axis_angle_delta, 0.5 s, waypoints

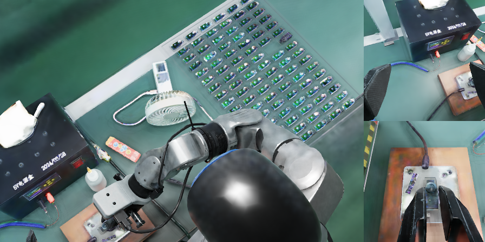R 201 143 55, -2 77 -64, 100 1 -2, 12. L 230 286 223, 75 -31 -58, -35 -93 3, 82. Camera -6 123 937, 30 -23 -92, -61 -79 0

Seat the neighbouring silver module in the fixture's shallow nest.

right position: 0.0 -0.1 -0.5; rotation: -0.88 0.45 -0.16 0.3; gripper: 0.0
left position: 0.0 0.0 0.0
